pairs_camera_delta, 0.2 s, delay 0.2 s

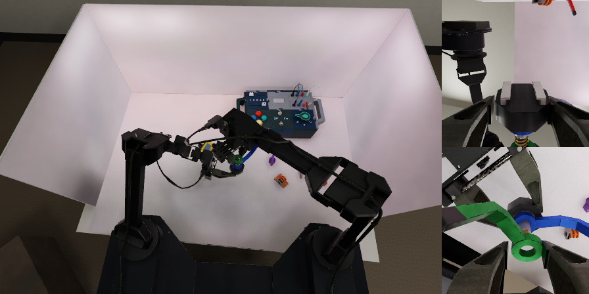R 56 37 755, 12 55 83, 77 -58 27, 33. L 55 74 824, 95 29 -13, 32 -86 40, 51. Camera 922, -1 -42 -91

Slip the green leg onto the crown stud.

R: position x=+3 y=+6 z=+6 rotation rx=-0.4 ry=+0.8 rz=+0.6 grip=-12 | L: position x=+0 y=+0 z=+0 grip=-11
